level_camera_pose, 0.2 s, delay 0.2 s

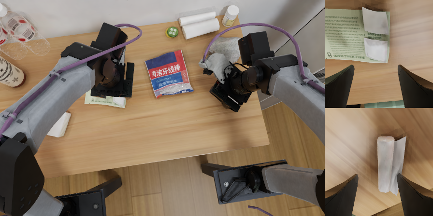R 210 668 178, -27 96 10, 54 7 84, 60. L -143 657 185, 2 99 15, 100 -1 -6, 67. Camera 707, 0 98 21, 100 0 0
R552667295473596510554507584060 L464664296502599515600499494067

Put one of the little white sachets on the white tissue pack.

R541651306473587541577494563052 L464664296500599515600500495066
